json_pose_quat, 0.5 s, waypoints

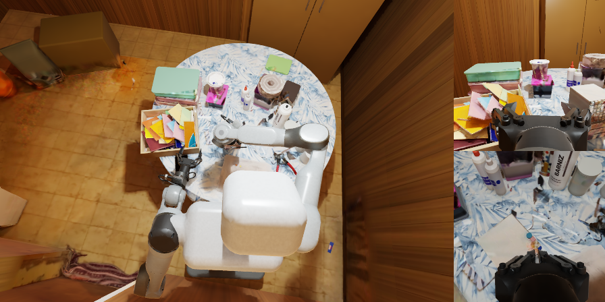R 491 -31 176, 35 -24 -91, -58 -82 0, 9. L 415 211 203, 95 -16 -25, -17 -99 0, 89. Camera -13 34 1338, 34 0 -94, 4 -100 2
{"right": {"position": [0.491, -0.031, 0.176], "rotation": [0.064, 0.931, -0.295, 0.206], "gripper": 0.009}, "left": {"position": [0.415, 0.211, 0.203], "rotation": [0.050, 0.788, -0.067, 0.609], "gripper": 0.089}}

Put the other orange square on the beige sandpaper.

{"right": {"position": [0.467, -0.043, 0.179], "rotation": [0.066, 0.931, -0.294, 0.208], "gripper": 0.001}}
